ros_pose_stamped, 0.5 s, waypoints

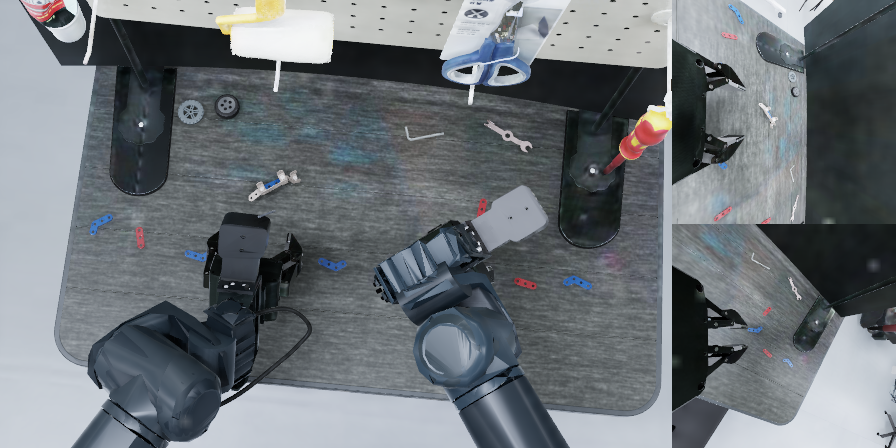R 513 -125 84, 24 -35 -90, -84 -55 0, 27. L 522 135 55, 70 -2 -71, -3 -100 0, 70. Camera 258 17 1245, 24 2 -97, 9 -100 0
right_pose: {position: {x: 0.5131, y: -0.1247, z: 0.0839}, orientation: {x: 0.858, y: -0.464, z: 0.193, w: 0.102}}
right_gripper: {position: 0.0267}
left_pose: {position: {x: 0.5225, y: 0.1348, z: 0.0548}, orientation: {x: 0.925, y: -0.015, z: 0.380, w: 0.005}}
left_gripper: {position: 0.0702}

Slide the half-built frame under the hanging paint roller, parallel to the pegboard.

right_pose: {position: {x: 0.5424, y: -0.1459, z: 0.0522}, orientation: {x: 0.869, y: -0.477, z: 0.116, w: 0.066}}
right_gripper: {position: 0.0256}
left_pose: {position: {x: 0.5954, y: 0.1265, z: 0.0632}, orientation: {x: 0.917, y: 0.210, z: 0.330, w: -0.075}}
left_gripper: {position: 0.0748}
